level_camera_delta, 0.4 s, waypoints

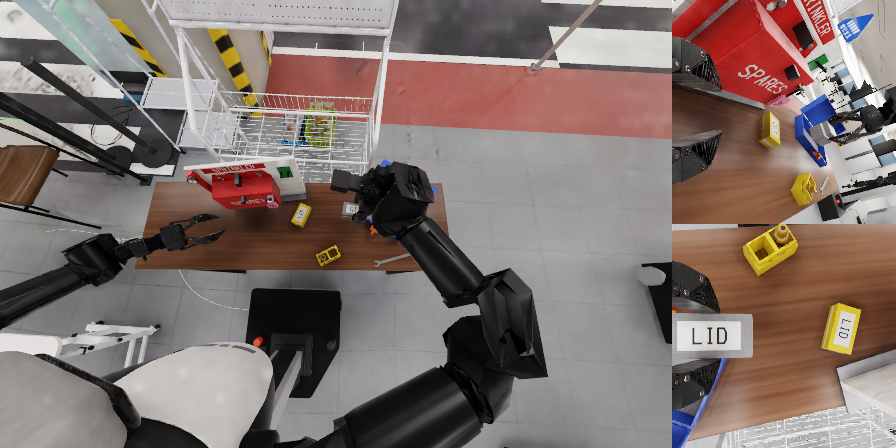R 66 683 229, -25 97 3, 15 1 99, 45. L -398 705 185, 89 26 37, 24 41 -88, 43. Camera 854, 0 97 26, 100 0 0

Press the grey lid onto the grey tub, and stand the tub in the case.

R569516540501542500455 L500500500500500500501
